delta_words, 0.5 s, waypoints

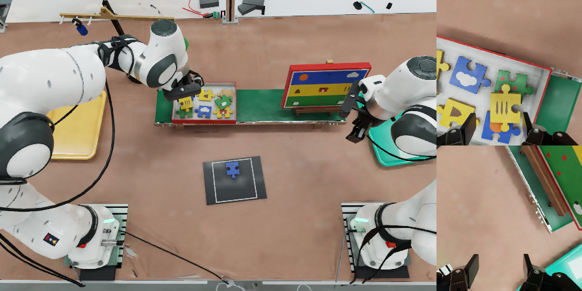R 432 830 333, 0 100 0, 50 0 87, 61. L -155 889 509, 1 100 -3, -96 0 -27, 62. Camera 1042, -3 95 32, 100 3 0

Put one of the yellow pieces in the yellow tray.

R right 0 tipaway 0 open 1 L left 4 down 10 away 4 tipaway 2 cw 2 tipleft 1 close 1
